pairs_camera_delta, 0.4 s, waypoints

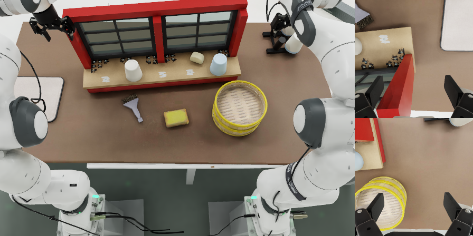R 421 -315 1058, -1 46 89, 100 1 1, 88. L -452 -304 1062, 6 46 89, -100 2 5, 88. Camera 1135, -1 -42 -91

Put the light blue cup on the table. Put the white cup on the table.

R: position x=-57 y=+12 z=+18 rotation rx=+6.1 ry=-8.2 rz=-11.2 | L: position x=+61 y=+35 z=+5 rotation rx=+6.1 ry=+8.4 rz=+12.8
